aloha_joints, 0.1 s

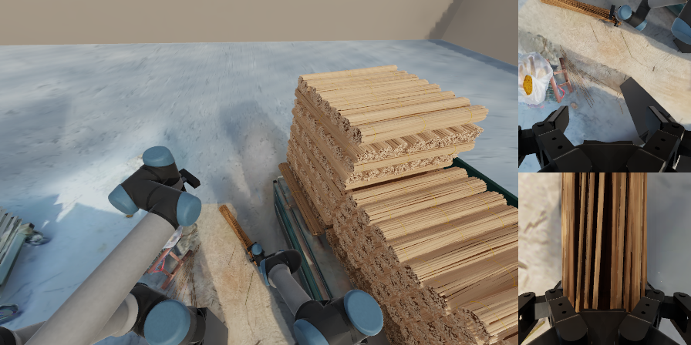R joints -160 43 23 -164 -93 -14, 518 15 31, 14 -1 -99, 54 -84 8, 67. L joints -204 -116 117 -90 -90 18, 332 299 1043, -2 2 -100, -68 -74 0, 85. Camera -94 27 1697, 69 -3 -72, -5 -100 0
[-3.564, -2.017, 2.033, -1.565, -1.564, 0.319, 1.00, -2.801, 0.759, 0.406, -2.867, -1.628, -0.236, 0.79]

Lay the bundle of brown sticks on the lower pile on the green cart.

[-3.564, -2.017, 2.033, -1.565, -1.564, 0.319, 1.00, -2.801, 0.749, 0.410, -2.869, -1.629, -0.236, 0.32]
